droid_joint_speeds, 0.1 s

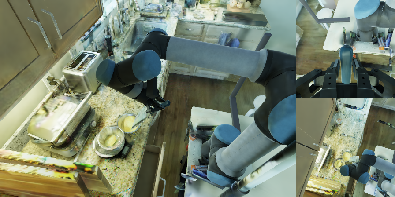R joints -187 -94 94 -55 -113 174, 317 0 328, -57 -32 -76, -19 95 -25, 25. Camera 267 448 873, 15 -64 -75, -97 -23 0

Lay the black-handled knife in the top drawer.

[0.03, -0.46, 0.71, -0.26, 0.33, -0.22, 1.00]
